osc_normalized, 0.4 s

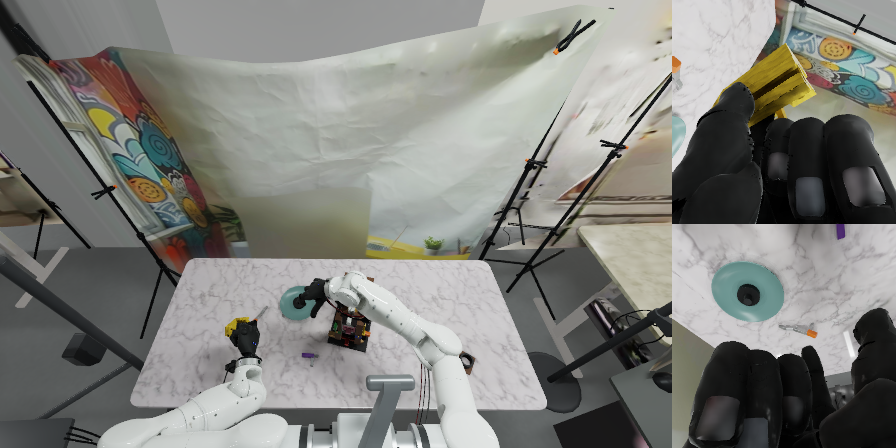R 463 147 275, -48 38 -79, -79 -57 20, 45, tips 7 -125 213, 24 -169 202, 12 -122 113, 25 -126 115, 25 -115 98. L 383 398 245, 44 44 -78, 86 5 51, 10, tips -7 157 185, 3 162 188, -9 130 109, -4 127 98, 8 126 85. Camera -88 66 1320, 69 -1 -73, -1 -100 1

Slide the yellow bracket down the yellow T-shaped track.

[0.029, 0.216, -0.019, 0.108, 0.208, -0.147, -0.04, 0.000, 0.000, 0.000, 0.000, 0.000, 0.000, 0.000, 0.000, 0.000, 0.000, 0.000, 0.000, 0.000, 0.000, 0.000, -0.083, -0.349, -0.045, 0.163, -0.057, -0.217, 1.00, 0.000, 0.000, 0.000, 0.000, 0.000, 0.000, 0.000, 0.000, 0.000, 0.000, 0.000, 0.000, 0.000, 0.000, 0.000]
